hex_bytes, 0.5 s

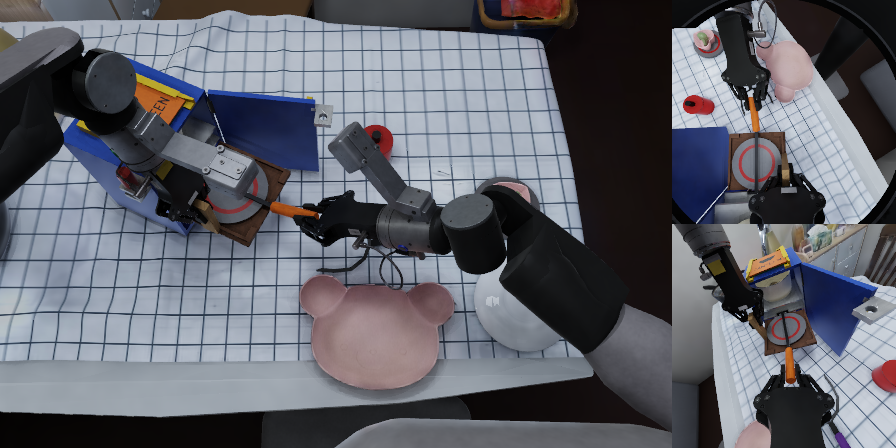R -42 722 302, -77 56 31, 53 29 80, 17. L -186 704 300, 23 96 -12, -43 -1 -90, 12. Camera 856, 0 93 37, 100 0 0

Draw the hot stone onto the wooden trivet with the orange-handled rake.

8227EB7AB800800800FFF87D802822800800800FFF
